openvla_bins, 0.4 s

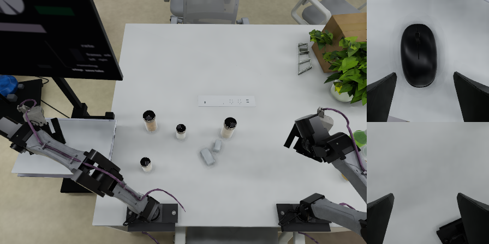R 451 98 928, 26 -6 96, 88 42 -21, 87. L -509 80 931, -20 -8 98, 93 -31 17, 78. Camera 1064, 1 -46 -89

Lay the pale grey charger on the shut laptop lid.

128 128 128 128 128 128 255 127 128 129 129 128 128 230
